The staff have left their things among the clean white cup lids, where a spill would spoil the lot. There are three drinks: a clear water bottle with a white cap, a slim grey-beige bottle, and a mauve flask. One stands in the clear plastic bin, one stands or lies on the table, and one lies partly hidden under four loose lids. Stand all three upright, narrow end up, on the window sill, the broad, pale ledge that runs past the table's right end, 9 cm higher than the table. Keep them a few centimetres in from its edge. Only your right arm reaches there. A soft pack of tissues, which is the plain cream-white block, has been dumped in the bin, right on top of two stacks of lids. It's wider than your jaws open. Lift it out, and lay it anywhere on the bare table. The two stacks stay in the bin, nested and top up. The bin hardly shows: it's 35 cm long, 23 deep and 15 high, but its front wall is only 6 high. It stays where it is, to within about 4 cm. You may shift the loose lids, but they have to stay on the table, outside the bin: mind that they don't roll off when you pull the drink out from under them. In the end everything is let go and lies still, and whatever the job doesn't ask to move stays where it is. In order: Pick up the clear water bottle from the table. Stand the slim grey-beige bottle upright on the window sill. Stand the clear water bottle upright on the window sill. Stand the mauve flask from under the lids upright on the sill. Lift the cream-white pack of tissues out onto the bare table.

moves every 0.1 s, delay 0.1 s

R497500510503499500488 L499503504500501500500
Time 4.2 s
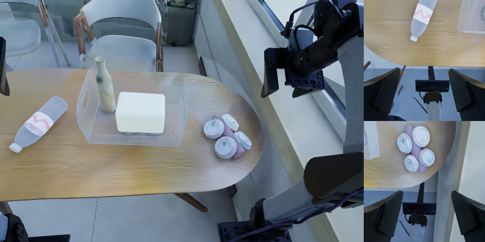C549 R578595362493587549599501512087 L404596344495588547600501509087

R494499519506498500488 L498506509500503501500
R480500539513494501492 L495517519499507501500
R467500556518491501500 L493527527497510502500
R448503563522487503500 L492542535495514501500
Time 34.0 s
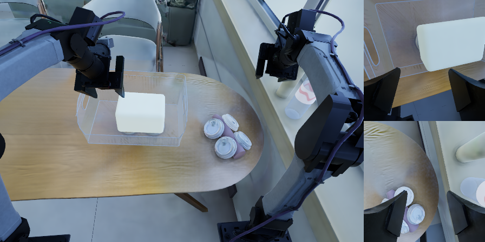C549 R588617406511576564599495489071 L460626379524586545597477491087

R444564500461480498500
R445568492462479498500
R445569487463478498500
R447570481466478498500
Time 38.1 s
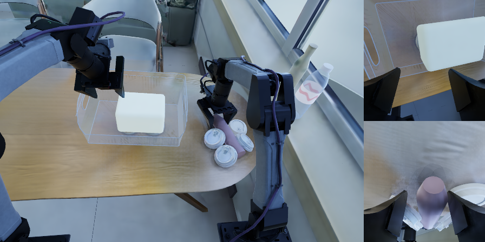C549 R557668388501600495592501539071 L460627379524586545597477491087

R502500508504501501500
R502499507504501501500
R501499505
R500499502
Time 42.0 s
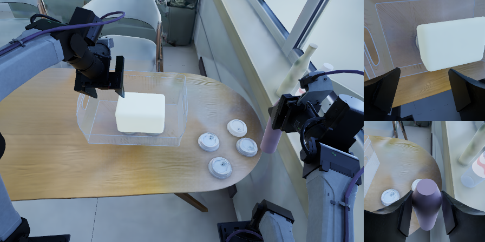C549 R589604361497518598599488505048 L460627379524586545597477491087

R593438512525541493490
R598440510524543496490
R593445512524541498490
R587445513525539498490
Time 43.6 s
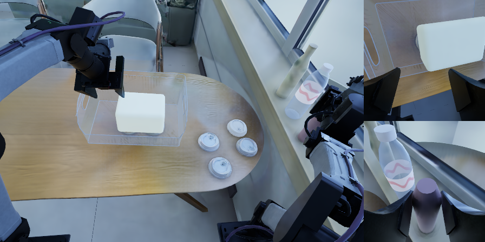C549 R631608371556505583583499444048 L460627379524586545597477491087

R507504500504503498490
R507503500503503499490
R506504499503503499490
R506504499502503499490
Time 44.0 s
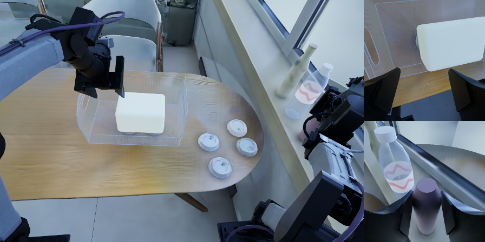C549 R632608371556503583583499444048 L460627379524586545597477491087

R506504499502503500490
R506504499502503500490
R506504499502503500490
R505504498
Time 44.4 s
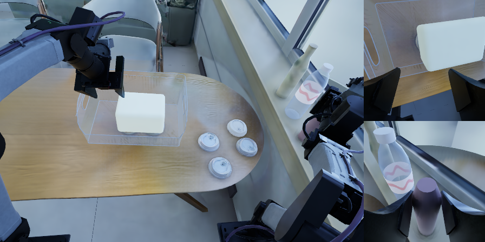C549 R632608372557501582582499443048 L460627379524586545597477491087

R503504498
R502504498
R501504499
R501504499
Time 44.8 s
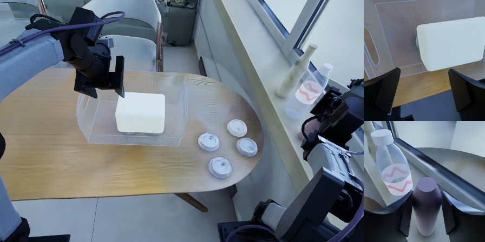C549 R633608372558500582582501442048 L460627379524586545597477491087

R501504499
R501504500
R501504500
R501503499
R500503499
R500504499
R500504499
R500503499
R500503499499500500540
R500503499499500500540
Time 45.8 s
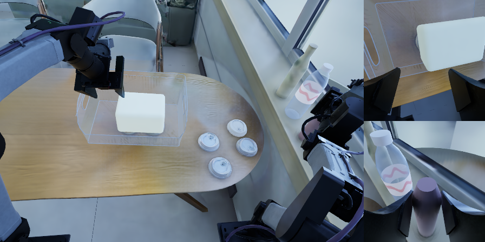C549 R633608372558500581581501442049 L460627379524586545597477491087

R500502500499500500536
R498486503504499497500
R498476504507498495500
R498475504507498495500
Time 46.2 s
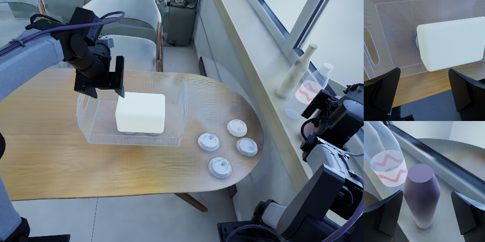C549 R634616370559509580580500440086 L460627379524586545597477491087

R498476505507498495500
R497477503506498495500
R495479500505498496500
R487488487502499499500
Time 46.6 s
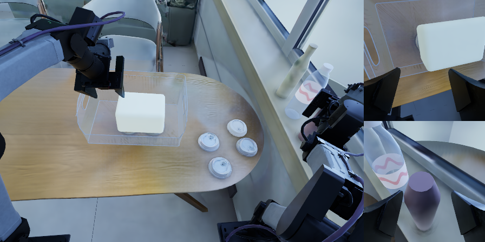C549 R634613370560505580580500440087 L460627379524586545597477491087

R478498475498499502500
R468505467496498505500
R462517464493497508500
R452533477487491514500
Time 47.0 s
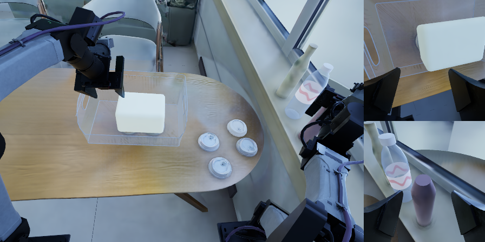C549 R628604362559497580580500441087 L460627379524586545597477491087

R444545490483486519500
R433549508478479524500
R426544518475475526500
R421529524474473525500
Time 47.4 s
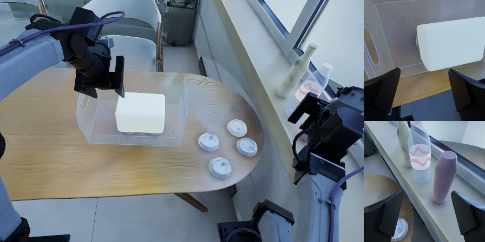C549 R610608360545510589589503455087 L460627379524586545597477491087

R420521526474474523500
R421521526471476521500
R422522524470479519500
R423520522470482516500
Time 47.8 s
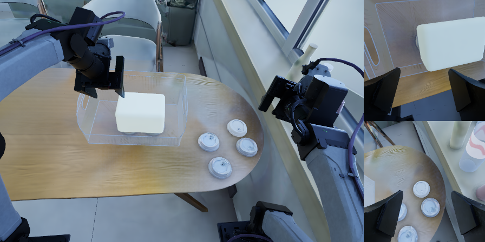C549 R583610371511537592598513483087 L460627379524586545597477491087

R423519520471484513500
R423519516472486510500
R425519515473488508500
R426524510473490505500
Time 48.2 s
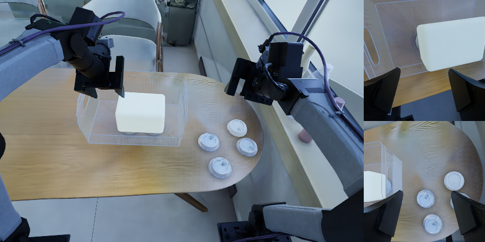C549 R553613383483561578597522503087 L460627379524586545597477491087

R427529506473492502500
R426533497473492499500
R428534491474493497500
R436532484477494495500
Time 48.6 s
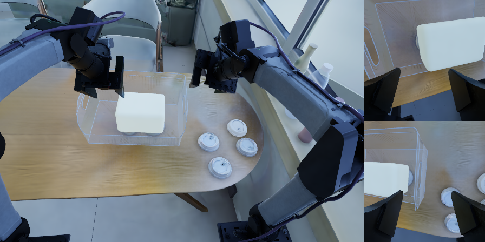C549 R529618387473573563596525512087 L460627379524586545597477491087

R444530479479495494500
R463524478483497494500
R478519480487499495500
R495516484489501495500
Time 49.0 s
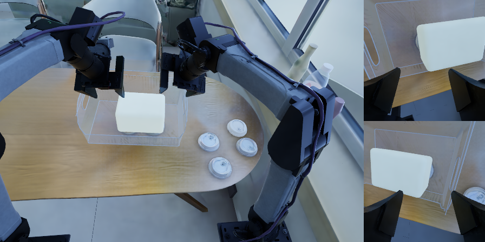C549 R508623384469581550595525519087 L460627379524586545597477491087

R503513489491503495500
R505513492492503495500
R506514492492503495500
R506514492493503496500
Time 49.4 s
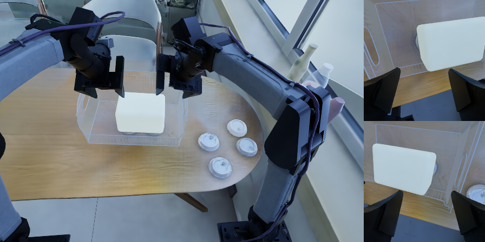C549 R507623382469582548595525519087 L460627379524586545597477491087

R506514493493502496500
R505512493494502496500
R504509495495501497500
R502504496497501498500
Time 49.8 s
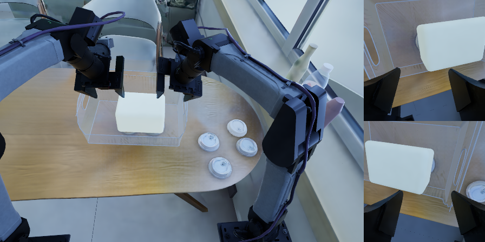C549 R508626381472585544596523517087 L460627379524586545597477491087

R502500498
hold
hold
hold
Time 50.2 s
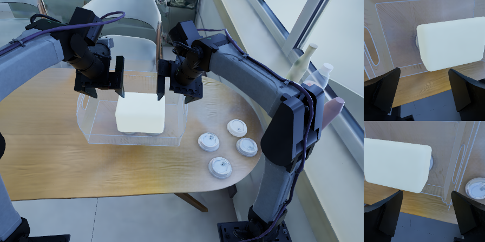C549 R508627381474586543596522515087 L460627379524586545597477491087

hold
R499499501501500501460 L500500500500500500460
R499499501501500501460 L500500500500500500460
R499499501501500501460 L500500500500500500460
R499499500501500501460 L500500500500500500460
